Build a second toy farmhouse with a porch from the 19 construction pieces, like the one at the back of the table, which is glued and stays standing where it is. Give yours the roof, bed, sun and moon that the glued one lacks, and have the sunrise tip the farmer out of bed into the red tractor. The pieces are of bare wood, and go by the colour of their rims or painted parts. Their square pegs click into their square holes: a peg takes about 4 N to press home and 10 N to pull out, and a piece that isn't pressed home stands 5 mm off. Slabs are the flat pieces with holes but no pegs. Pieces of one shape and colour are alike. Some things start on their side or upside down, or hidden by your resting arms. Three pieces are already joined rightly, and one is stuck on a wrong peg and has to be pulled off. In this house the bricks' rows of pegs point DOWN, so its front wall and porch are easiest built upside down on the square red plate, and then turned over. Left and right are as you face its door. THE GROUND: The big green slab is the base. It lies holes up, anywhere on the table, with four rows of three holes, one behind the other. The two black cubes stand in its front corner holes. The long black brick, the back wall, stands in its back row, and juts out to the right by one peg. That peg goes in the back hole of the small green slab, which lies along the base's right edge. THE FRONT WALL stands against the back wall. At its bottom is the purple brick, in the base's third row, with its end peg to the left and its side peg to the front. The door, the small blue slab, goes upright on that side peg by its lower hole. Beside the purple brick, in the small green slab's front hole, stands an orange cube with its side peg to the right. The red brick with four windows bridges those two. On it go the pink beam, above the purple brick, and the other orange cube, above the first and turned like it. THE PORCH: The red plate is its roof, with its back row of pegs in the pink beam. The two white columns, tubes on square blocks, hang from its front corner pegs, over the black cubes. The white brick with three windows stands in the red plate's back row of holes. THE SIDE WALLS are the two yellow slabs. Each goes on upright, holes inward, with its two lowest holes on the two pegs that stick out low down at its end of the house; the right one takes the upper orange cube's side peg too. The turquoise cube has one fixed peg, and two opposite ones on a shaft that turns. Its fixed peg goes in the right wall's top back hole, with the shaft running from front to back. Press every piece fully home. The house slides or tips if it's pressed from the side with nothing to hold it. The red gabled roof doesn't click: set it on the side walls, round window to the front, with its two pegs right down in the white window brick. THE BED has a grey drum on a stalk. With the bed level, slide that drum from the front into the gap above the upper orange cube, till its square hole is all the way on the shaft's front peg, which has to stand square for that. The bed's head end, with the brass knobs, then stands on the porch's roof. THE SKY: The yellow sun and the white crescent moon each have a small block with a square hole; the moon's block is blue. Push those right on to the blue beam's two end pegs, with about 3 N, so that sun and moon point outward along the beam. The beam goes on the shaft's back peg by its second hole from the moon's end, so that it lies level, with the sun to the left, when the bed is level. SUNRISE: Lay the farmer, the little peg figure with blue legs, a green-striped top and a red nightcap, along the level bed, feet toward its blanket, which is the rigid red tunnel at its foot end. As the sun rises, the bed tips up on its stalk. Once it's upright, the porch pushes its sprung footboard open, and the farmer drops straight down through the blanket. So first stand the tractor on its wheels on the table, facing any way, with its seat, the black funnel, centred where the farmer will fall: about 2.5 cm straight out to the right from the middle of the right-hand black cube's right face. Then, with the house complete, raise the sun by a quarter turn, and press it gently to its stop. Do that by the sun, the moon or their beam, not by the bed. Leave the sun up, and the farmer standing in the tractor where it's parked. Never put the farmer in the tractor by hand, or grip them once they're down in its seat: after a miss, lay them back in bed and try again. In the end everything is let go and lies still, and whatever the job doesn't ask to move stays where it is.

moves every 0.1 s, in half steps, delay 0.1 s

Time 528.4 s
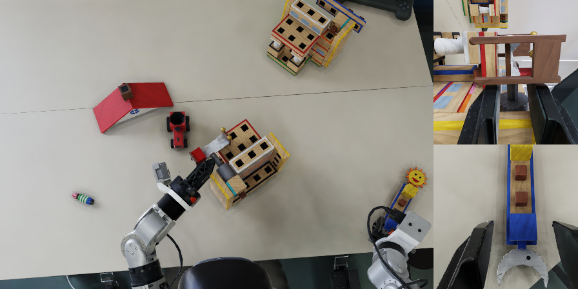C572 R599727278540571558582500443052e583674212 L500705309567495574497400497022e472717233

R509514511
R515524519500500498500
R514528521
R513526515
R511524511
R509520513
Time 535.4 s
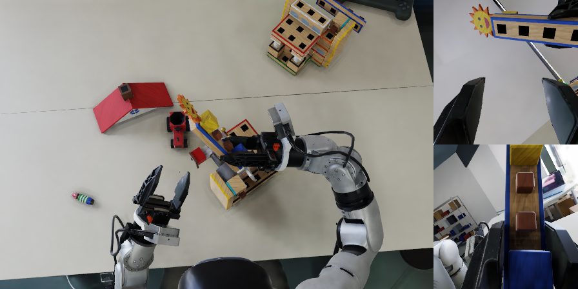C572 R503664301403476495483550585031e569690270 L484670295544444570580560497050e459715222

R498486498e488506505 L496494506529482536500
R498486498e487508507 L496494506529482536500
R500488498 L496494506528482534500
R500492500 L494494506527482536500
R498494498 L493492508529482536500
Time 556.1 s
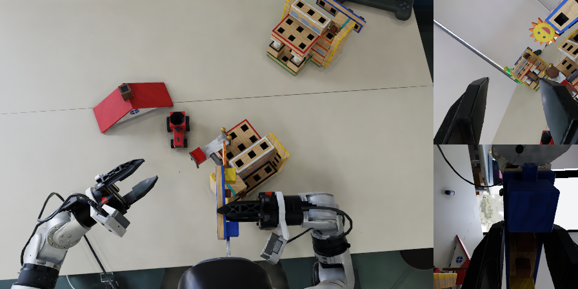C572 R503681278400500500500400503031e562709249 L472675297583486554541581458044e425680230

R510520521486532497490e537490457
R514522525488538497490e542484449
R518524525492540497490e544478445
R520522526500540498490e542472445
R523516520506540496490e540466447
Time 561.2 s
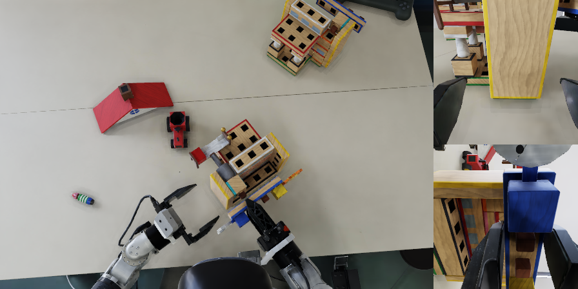C572 R517706287441501581497400499031e561703208 L497721291581499559559501419082e439705227

L504500498
hold
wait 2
L516498507
L531498514
L527500512
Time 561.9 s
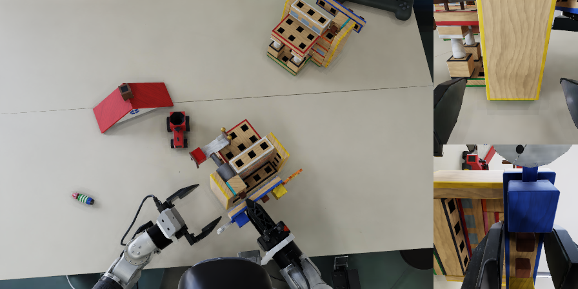C572 R517706287441501581497400499031e561703208 L499721292582499558558501418082e440705228

L521502510
L519502511
L521500514
L517504511
L513504511
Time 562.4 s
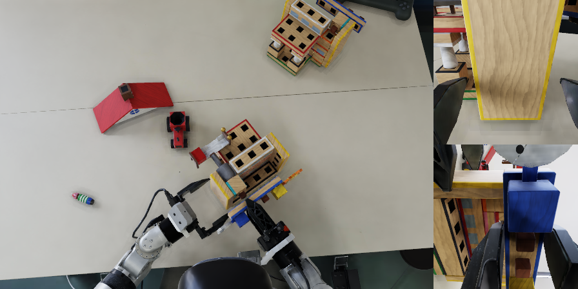C572 R517706287441501581497400499031e561703208 L504721294582498558558501418082e443708231

L513504511
L510502507
L510504507
L510502507
L508500507498500502467
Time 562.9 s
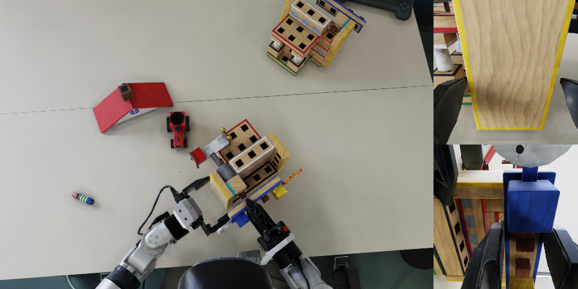C572 R517706287441501581497400499031e561703208 L507721296582499558558501418082e444709233

L504502502498500502467
L502500500500500500479
L502498498500502500487
L502498498500502500487
L502498498500502500487
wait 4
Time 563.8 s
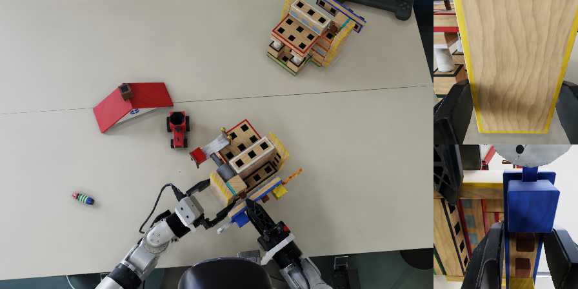C572 R517706287441501581498400499031e561703209 L507722297581500558558501419063e445709234

R500500500498500502490
R500500500496500502490
R500500502
R498500504
R498502506
R498502506
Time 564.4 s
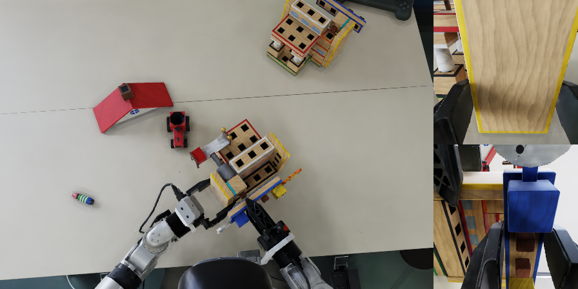C572 R517705288441501581498400500031e561704209 L507722297581500558558501419063e444709234

R498504504
R500504502
R500504500
R500504500
R500504500
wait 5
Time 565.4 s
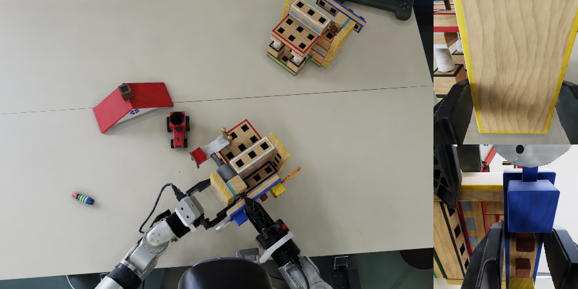C572 R516706288441502581498400501031e561704209 L507722297581500558558501419063e444709234

R500502502
R500502504
R498502506
R498500506
R500498506
R502494506
R500498504
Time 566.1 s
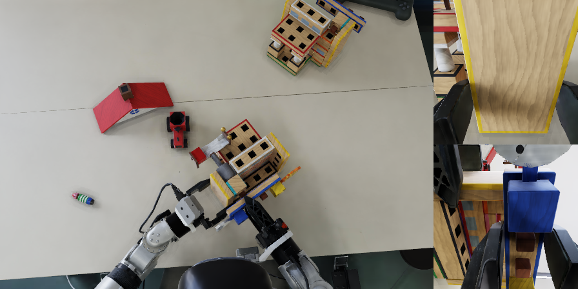C572 R516706289441502581498400501031e561705210 L507722297581500558558501419063e444709234

R496500502
R492498499
R490496497
R494490500
R498486502
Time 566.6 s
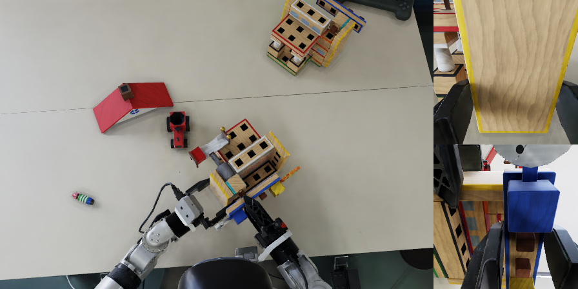C572 R516706289442503581498400502031e560705210 L507722298581501559559501419063e444709234

R498492504
R497496508
R493496508 L504500494
R493496508 L509500491500504500490
R493496508 L513500487502508500490
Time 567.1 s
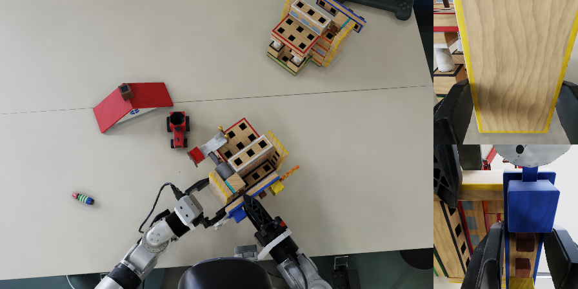C572 R516706290442503581498400502031e560705211 L507722298580501560560501420063e444709234

R493496508504500502490 L517500481502510500490
R491496507 L520500477502512500490
R491496507 L522500474502514500490
R492496505 L524500474502516500490
R494496506 L524500472502516500490
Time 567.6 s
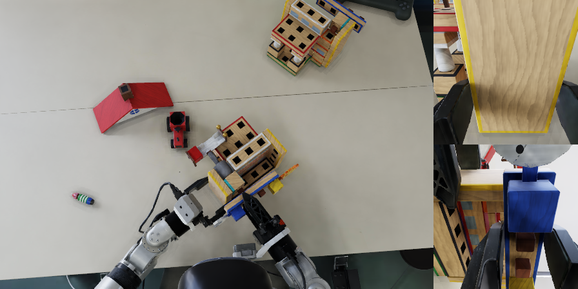C572 R515706291443502582499400501031e560706211 L506722299579501561561501421063e444709234

R494496504 L524500472502516500490
R494496504 L524500472502516500490
R496498504 L520500475500514500490
R496498504 L515500481500512500490
R496500502 L511500485500510500490
R498500502500498498490 L509500489500506500490
L509500489500506498490
Re492504501 L509500489500506498490
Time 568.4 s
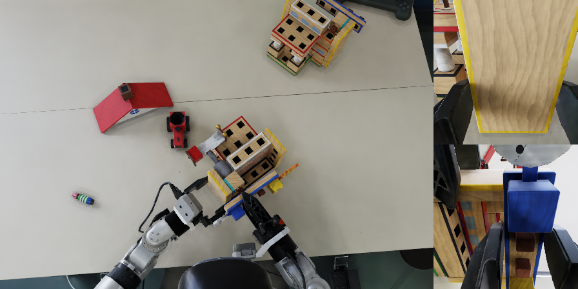C572 R515706291442501582499400501031e559706212 L506722299579501561561501421063e444709234

Re490506501 L509500489500508500490
R496500502 L509500489500508500490
R496502500 L511500487500508500490
R496502500 L511500487500508498490
R496500500 L511500487500506498490
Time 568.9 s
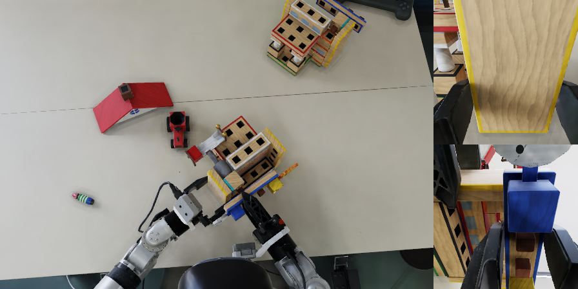C572 R515706291442502582499400501031e558707211 L506722299579501561561501421063e444709234

R496500500 L511500487500506498490
R496500500 L509500487500508500490
R496500500 L509500487500508500490
L511500487500506500490
R496500500 L511500487500506498490
R496500500 L511500487500508498490
R496500500 L511500487500508500490
R498500498 L509500487500506500490
R500502496 L509500489500506498490
R502502494 L509500489500506498490
R504502494500500500490 L509500489500506500490
R506500494 L509500489
R508500495 L507500490
R506500496 L507500492
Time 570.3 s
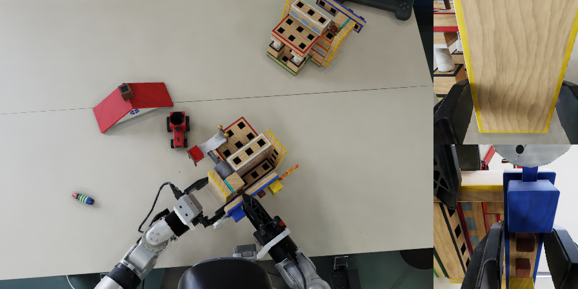C572 R515706290442501581499400501031e558706211 L506722298580501560560501420063e444709234

R504498498 L504500494
L502500496
hold
hold
hold
hold
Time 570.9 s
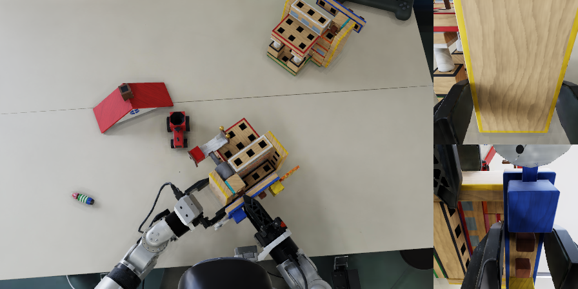C572 R516706289442501581499400501031e559705210 L507722298581501559559501419063e444709234

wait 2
R504498494
R507498490502498500490
R507496488502496502490
R502496494 L498500504
R498498500 L496500506
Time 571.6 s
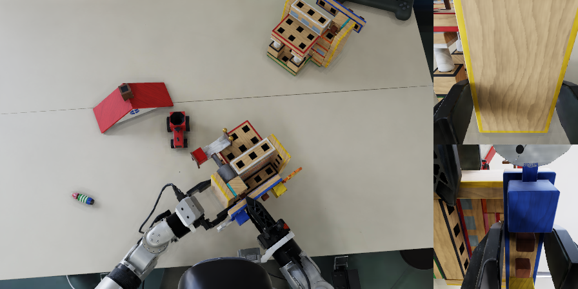C572 R517706288441501581499400501031e560704209 L508722297582501557557501418063e444709233

R496498504 L495500508
R494500504 L495500508
R496500504 L496500506
R496500502 L496500504
R496502502 L498500504
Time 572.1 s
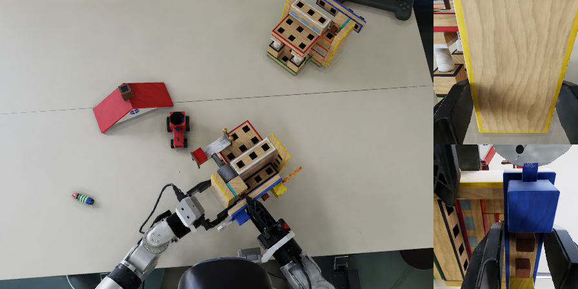C572 R517706288441501581499400501031e560704209 L508722297582501557557501418063e445709233

R496500502
R496502502
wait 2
R496502496500500498490
R496502494500502498490
R496502494
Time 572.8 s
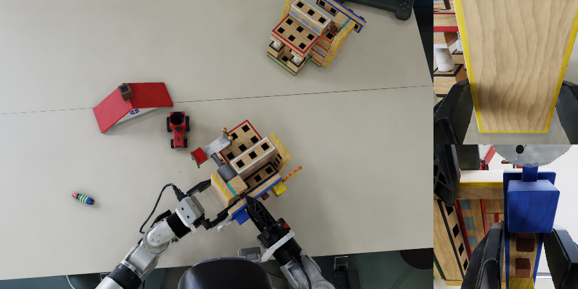C572 R517706289442501581498400500031e560705209 L508722297582501558558501418063e445709233

R496500496
R496500496
R496500496
R496500498
hold
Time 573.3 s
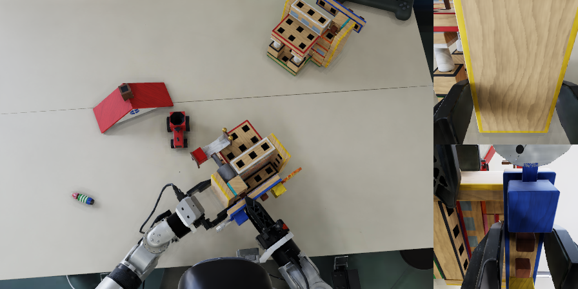C572 R517706288442501581498400500031e559705209 L508722297582501558558501418063e445709233

hold
hold
R500500500498502500490
R498500502496502500490
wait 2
R500496502
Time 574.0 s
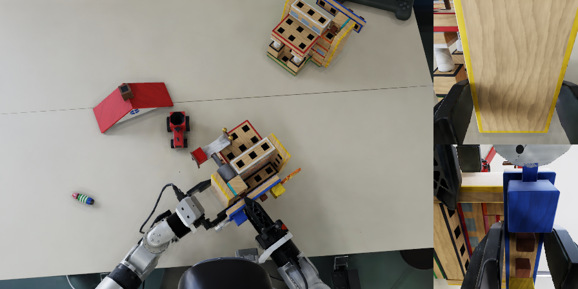C572 R516706288442502582498400502031e559705209 L508722297582501558558501418063e445709233

R502490504
R502494504
R502498504
R498502502
R496504500
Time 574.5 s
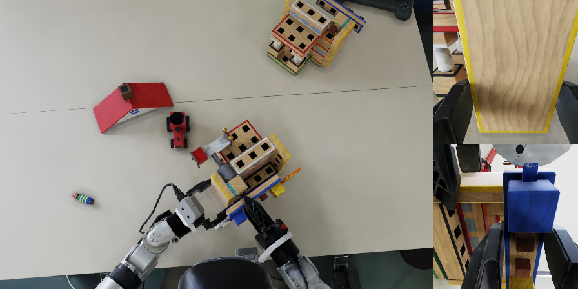C572 R516706288443503582498400503031e559705209 L508722297582501558558501418063e445709233

R494502498
R492502495
R492496495
R490492495
R494488498
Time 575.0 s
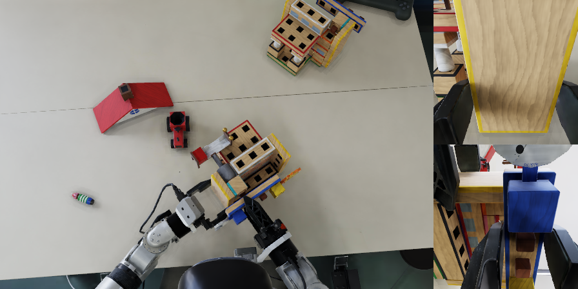C572 R516706289444503583498400502031e558705209 L508722297582501558558501418063e445709233

R496486500
R500488502
R504490504
R498494502
R494500502
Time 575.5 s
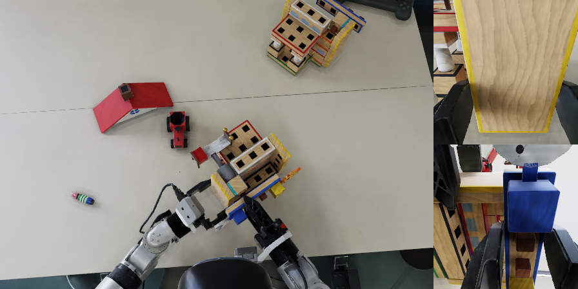C572 R516706289443505582497400504031e558705209 L508722297582501558558501418063e445709233

R492498503e484508501 L502500496500502498490
R492498505e484510503 L506500494500504500490
R494498506 L509500491
R492498503 L511500487500506500490
R492498503 L513500485500508500490
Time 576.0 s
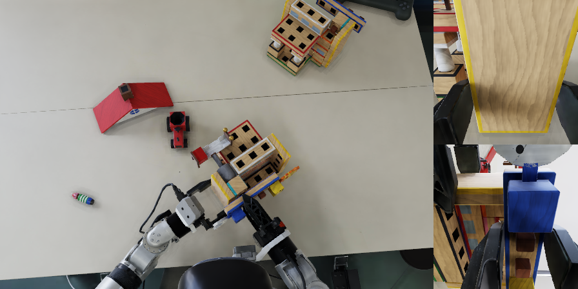C572 R515706290443503582498400503031e557706209 L508722297582501558558501418063e445709234

R492496505504498500490 L517500481500510498490
R494496504 L515500481500510500490
R496498502 L515500483500508500490
R496498502 L513500485500508500490
R496496502 L513500485500508500490
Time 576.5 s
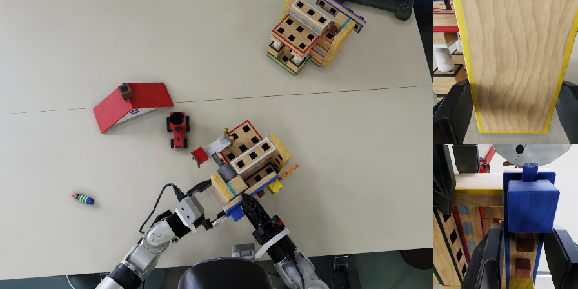C572 R515706290443503582498400502031e556707210 L508722297582501557557501418063e445709234

R496498500 L511500489500506500490
R498500500 L507500492500502500490
R498500500498498500490 L502500498
R498502500 L498500502500498500490
L498500502
